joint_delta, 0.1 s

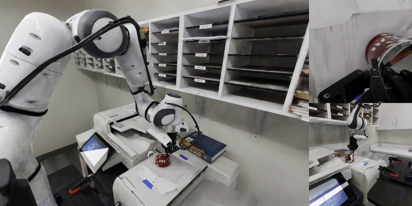R joints -19 30 10 -124 0 154 -2, 557 -63 81, 1 9 -100, 16 98 9, 6. Camera 10 -467 616, 70 63 -33, 67 -74 -1

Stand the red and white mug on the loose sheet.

R500501500500500500500528
